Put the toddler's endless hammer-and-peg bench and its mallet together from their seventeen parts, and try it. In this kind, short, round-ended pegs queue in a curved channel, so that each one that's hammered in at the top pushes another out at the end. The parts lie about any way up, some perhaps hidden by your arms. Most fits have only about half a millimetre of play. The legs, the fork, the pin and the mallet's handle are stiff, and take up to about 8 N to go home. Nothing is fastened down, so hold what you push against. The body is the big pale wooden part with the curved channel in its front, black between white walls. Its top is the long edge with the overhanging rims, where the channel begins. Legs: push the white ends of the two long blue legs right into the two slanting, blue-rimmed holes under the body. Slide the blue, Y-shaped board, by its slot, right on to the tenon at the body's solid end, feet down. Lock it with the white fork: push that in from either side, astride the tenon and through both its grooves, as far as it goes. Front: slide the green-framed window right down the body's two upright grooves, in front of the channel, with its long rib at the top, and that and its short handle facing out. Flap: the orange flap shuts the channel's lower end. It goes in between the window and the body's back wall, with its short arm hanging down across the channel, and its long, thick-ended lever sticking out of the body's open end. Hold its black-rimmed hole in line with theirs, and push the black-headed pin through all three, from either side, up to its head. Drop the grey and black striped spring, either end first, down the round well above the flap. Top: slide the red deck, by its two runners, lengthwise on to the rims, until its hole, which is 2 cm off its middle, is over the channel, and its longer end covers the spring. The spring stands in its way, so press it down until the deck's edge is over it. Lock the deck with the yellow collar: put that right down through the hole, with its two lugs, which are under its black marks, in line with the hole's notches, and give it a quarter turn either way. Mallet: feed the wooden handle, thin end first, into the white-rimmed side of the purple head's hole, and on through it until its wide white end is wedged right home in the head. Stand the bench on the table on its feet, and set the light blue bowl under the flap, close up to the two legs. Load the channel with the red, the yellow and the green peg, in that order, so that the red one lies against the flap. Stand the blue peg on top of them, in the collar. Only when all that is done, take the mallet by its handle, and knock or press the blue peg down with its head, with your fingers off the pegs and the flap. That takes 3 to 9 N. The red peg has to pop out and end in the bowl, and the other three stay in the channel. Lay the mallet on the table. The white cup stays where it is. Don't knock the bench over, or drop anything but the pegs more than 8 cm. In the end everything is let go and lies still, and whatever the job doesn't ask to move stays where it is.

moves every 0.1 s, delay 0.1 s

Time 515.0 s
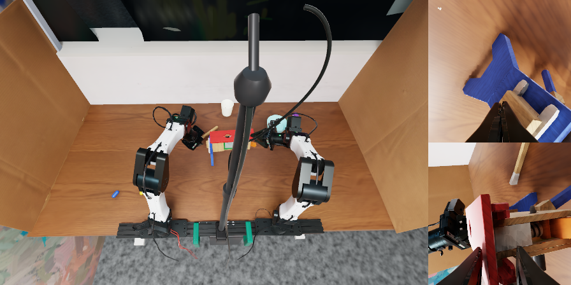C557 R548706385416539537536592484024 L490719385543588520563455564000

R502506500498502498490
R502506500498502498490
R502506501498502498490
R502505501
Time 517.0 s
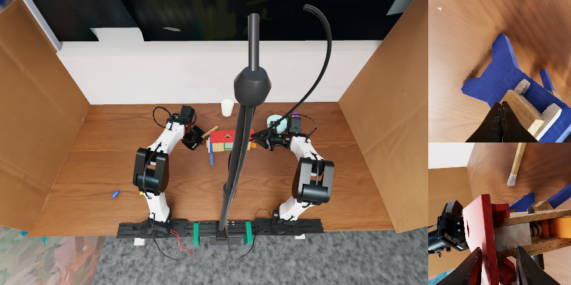C557 R548707384417541537536591482024 L490719385543588520563455564000

R499499494
R498497495
R497496496502499500522
R497496497502499500522
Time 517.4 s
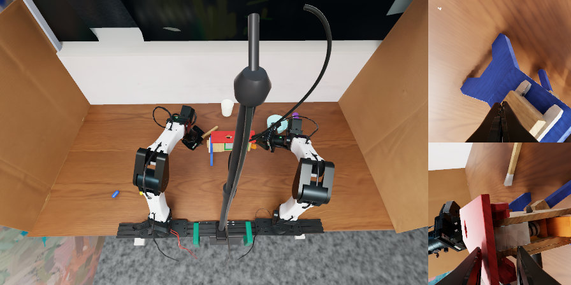C557 R550710383419543538538590480028 L490719385543588520563455564000

R495491497503498502518
R491479499506495506500
R497479499506494507500
R505480499505495508500
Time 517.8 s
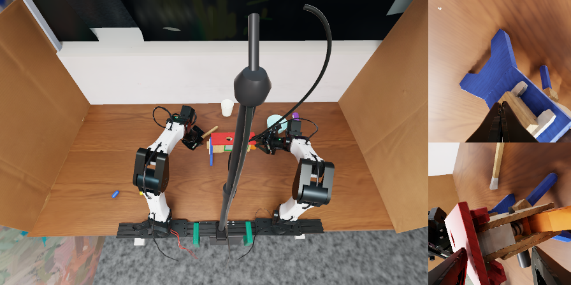C557 R551713382422548539542588476046 L490719385543588520563455564000

R511479500506495508500
R515479503507495508500
R510478504509495508500
R502476506510495509500
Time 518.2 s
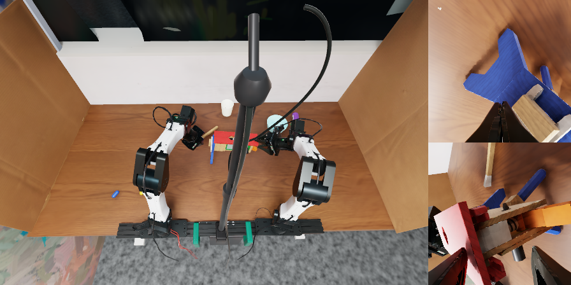C557 R556714381422551537544586473046 L490719385543588520563455564000

R496475505510495509500
R495474505508495510500
R495475505508496510500
R495475505508496510500
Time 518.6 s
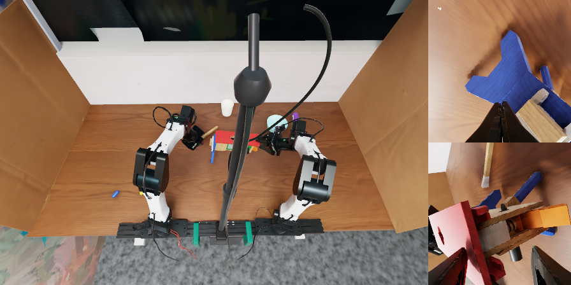C557 R556714381422551536545586475046 L490719385543588520563455564000

R495475504507497511500
R494477503507496510500
R494481501505497509500
R492483500504496509500
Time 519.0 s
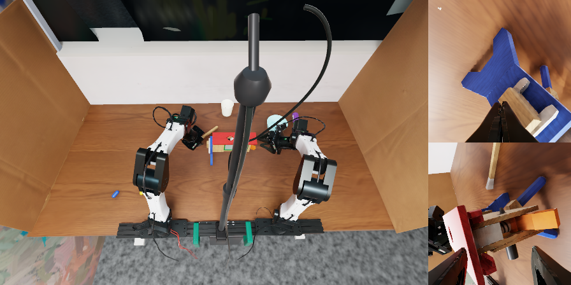C557 R557712382421548538543587478046 L490719385543588520563455564000

R492485499504497508500
R493488499503497507500
R495492498501498505500
R497495498500499503500
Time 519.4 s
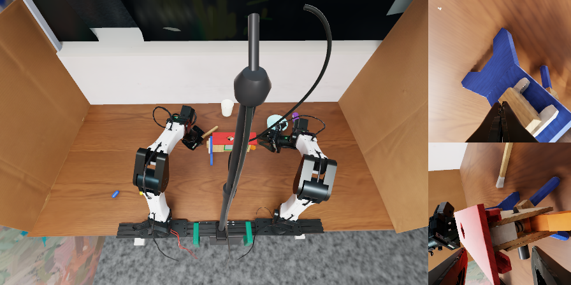C557 R555709383418543537539591482046 L490719385543588520563455564000

R498497498
hold
hold
hold
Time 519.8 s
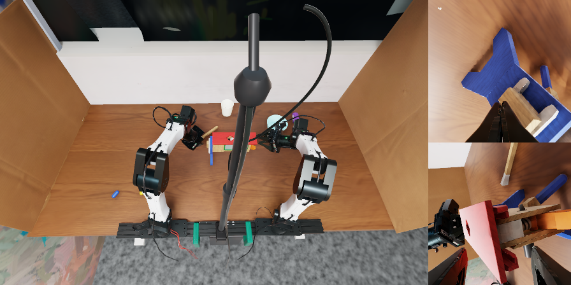C557 R555708382417541537537591482046 L490719385543588520563455564000

hold
hold
R502499502 L502499500500500500508
R505498504 L504498499
R505499506501500500495 L507498498
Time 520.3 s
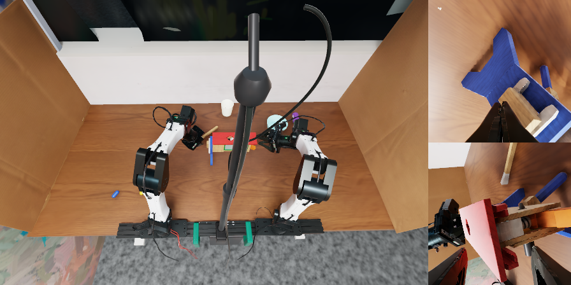C557 R555707382417541537537591481046 L490719385543588520563455564000

R505502508501500499495 L508498498
R503506506500499500495 L510498498
R501506505500499500495 L509498499
R500505503501499500495 L507498501
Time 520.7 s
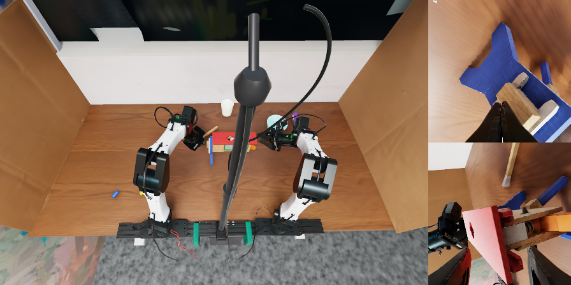C557 R556707384417541537537591481038 L493719384543588519563455563000

R500504503501499500495 L505498502
R498504502501499500495 L503498503
R496504502501499500495 L503498503
R494504502501499500495 L502498503
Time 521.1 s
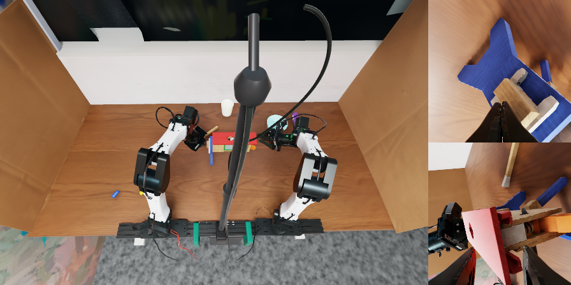C557 R556707384417541538537591482032 L493719384543588519563455564000

R493505500499499500495 L502498503
R494506499498499500495 L501498504
R494506498498499500495 L501498503
R495506498499499500495 L501498503
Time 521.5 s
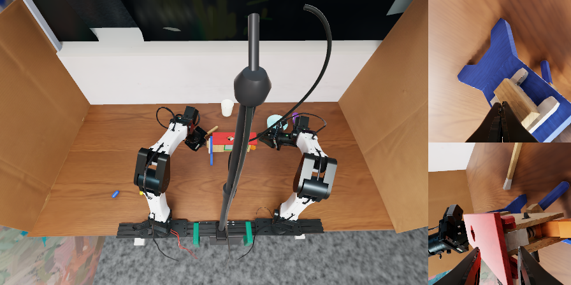C557 R556707385417541538537591482024 L494719384543588519563456564000

R495506498499499500495 L501498503
R495506498499499500495 L501498502
R495506497499499500495 L501498502
R496507497499499500495 L501498501
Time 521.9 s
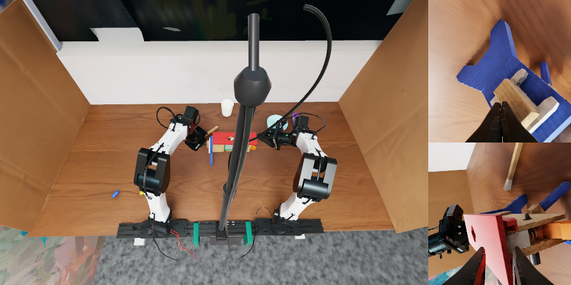C557 R555706386417541538537591483017 L494719384542588520563456564000

R497507497498500500495 L501498501
R499505498499500500495 L501498501
R500503499499500500495 L501498501
R500502499499500499495 L501498501
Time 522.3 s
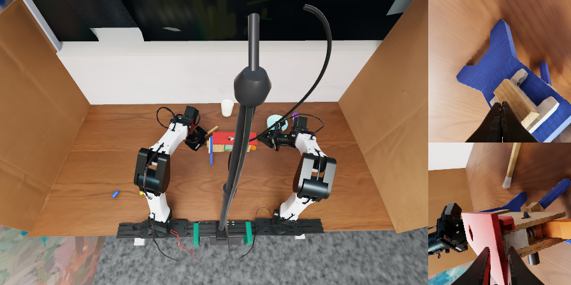C557 R554708385417541537537591482009 L494719384542588520563456564000

R500501500500500499495 L501498501
R500501500500500500495 L501498501
L501498501
hold
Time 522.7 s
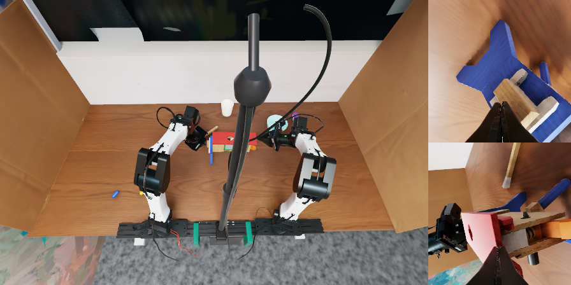C557 R554708385417541537537591482000 L494719384542588520563455564000

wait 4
R500503499 L502499501500500499490
R500504499 L503500502
R500505498 L504500502
R500505499 L505500501
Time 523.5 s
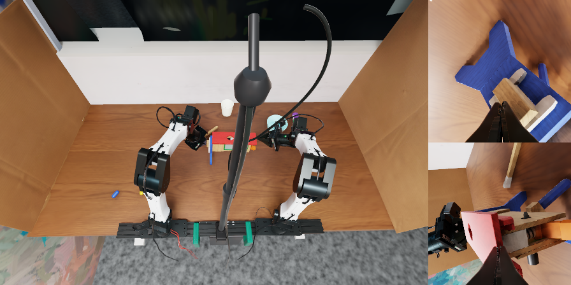C557 R554708385416540537536592483000 L493718385542588521562455564000

R499505499 L505501500
R498505499 L505502499
R496505499 L505503499
R495505500 L506502499
